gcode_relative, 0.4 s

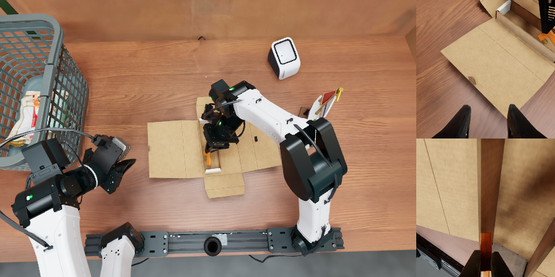R 272 20 60, -37 43 -82, 10 -86 -50, 9. L 216 236 190, 54 -45 -71, -64 -76 0, 27. Camera 60 30 793, 33 -1 -95, -3 -100 0

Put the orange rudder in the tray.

T1 G91 G1 X-0.7 Y0.1 Z-9.8 A0.0 B-0.1 C0.0 S5.4
T2 G91 G1 X0.0 Y0.0 Z0.0 A0.0 B0.0 C0.0 S28.0
